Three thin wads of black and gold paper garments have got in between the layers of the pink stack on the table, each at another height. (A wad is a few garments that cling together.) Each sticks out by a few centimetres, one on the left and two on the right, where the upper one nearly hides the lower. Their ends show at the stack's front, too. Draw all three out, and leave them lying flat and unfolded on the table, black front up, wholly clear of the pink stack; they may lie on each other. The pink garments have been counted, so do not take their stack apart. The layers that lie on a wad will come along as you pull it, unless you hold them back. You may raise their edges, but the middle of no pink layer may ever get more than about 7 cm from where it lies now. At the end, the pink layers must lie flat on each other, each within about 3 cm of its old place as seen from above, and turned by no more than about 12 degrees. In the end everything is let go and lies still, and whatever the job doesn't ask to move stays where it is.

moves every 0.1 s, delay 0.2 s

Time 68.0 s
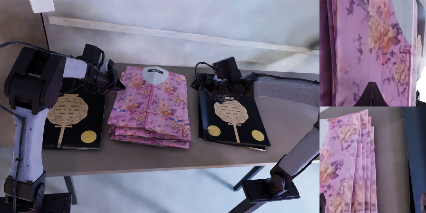C547 R565655418474575561593537495097 L489666419575557533560420502000

R471502495497507486500 L499503500
R476502494498505489500 L499503500
R479504492498506488500 L499504499
R481505492497506486500 L499504498
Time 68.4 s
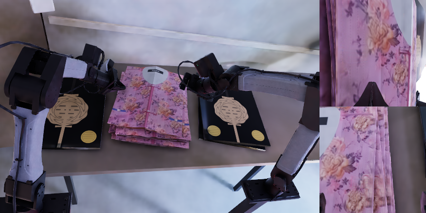C547 R552655416482578560596527495097 L489666419575556533560420501000

R472503494498506485500 L499505498
R479505492498505487500 L499505498
R482508490498505486500 L498506498
R483510491497506484500 L498506497
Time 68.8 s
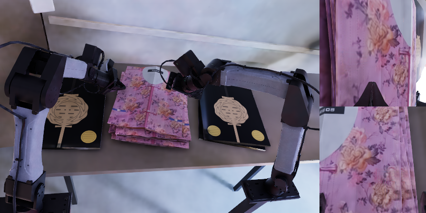C547 R541654414488580559598519494097 L489666420576556534559420501000

R481509494498506485500 L499506497
R484518491498504485500 L499507497
R493524489498504485500 L499508496
R501520493499505488500 L499507497
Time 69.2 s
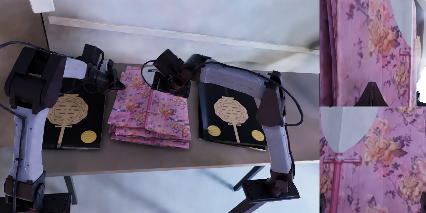C547 R531656413496582557599510494097 L489667420576556534559420501000

R506521497500505491500 L499506497
R510519498501504493500 L499505498
R509518500502504495500 L499505498
R507520500502504495500 L499506497
